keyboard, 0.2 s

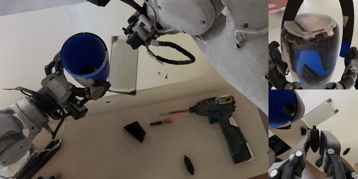R 0 569 331, -37 89 25, 57 0 82, 19. L -97 661 315, 73 -7 68, -68 0 73, 116. Camera 950, 0 94 35, 100 0 0

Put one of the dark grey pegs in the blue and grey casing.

R> a51 r11 s15 i1 e2 j1 x16 L> x40
